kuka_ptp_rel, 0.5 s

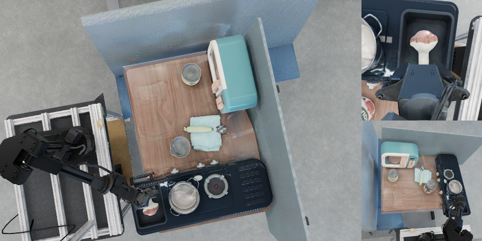R joints -40 -3 39 -13 40 50, 202 -197 83, 7 -28 -96, -99 -16 -2, 40. Camera 344 -18 964, 1 5 -100, 99 -16 0

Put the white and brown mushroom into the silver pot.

PTP_REL {A1 -0.05, A2 0.34, A3 0.01, A4 -0.05, A5 -0.21, A6 -0.01}
GRIP(40.4)
